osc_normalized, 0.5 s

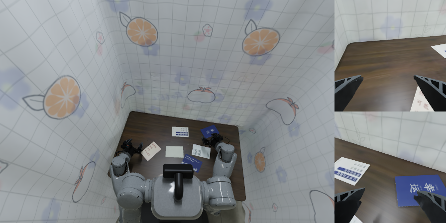R 436 -270 106, 76 30 -57, 33 -94 -4, 79. L 367 281 122, 85 -24 -47, -28 -96 -1, 79. Camera -98 48 1220, 56 0 -83, 3 -100 1

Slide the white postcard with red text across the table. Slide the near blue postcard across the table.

[-0.272, 0.322, -0.166, 0.001, -0.058, 0.176, -1.00, 0.062, -0.279, -0.226, -0.069, -0.229, -0.009, -1.00]
